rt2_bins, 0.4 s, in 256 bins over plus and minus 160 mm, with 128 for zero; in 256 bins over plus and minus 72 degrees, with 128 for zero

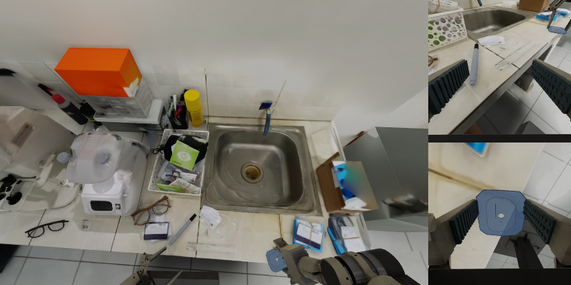R 384 -451 9, 0 0 -100, -95 -32 0, 58. L 379 -96 56, 60 -68 -42, -75 -67 0, 75. Camera 441 -234 729, 47 2 -88, 2 -100 -1

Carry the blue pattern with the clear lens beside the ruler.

0 128 128 132 128 128 128 11 128 128 128 128 128 128 0
